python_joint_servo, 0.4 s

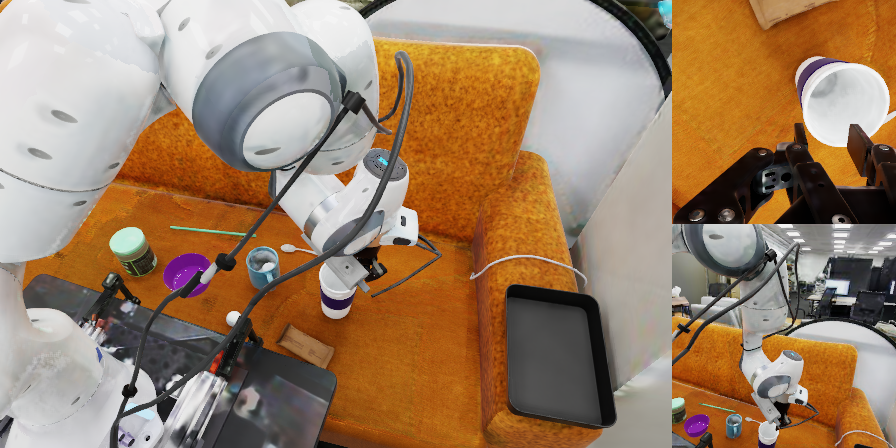R joints -47 47 13 -127 -7 170 -1, 429 -246 232, 4 12 -99, 52 84 13, 36. Camera -74 -383 1065, 57 20 -79, 33 -94 0
arm.servo_j([-0.828, 0.823, 0.219, -2.220, -0.125, 2.970, -0.021])
arm.gripper.move(0.036)

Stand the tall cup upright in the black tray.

arm.servo_j([-0.835, 0.870, 0.222, -2.196, -0.116, 2.982, -0.021])
